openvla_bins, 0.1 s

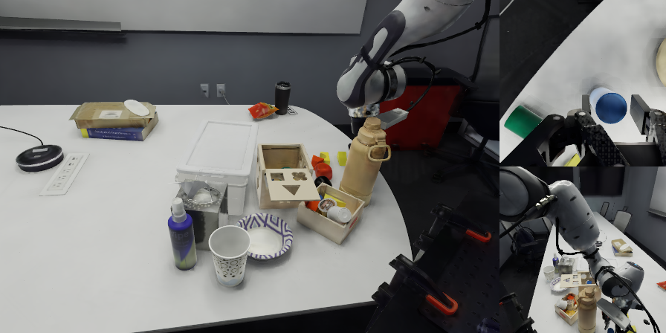R 374 -4 981, 14 92 36, -75 33 -57, 45. Camera 592, 3 -83 -56

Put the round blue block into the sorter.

128 128 128 128 128 128 129
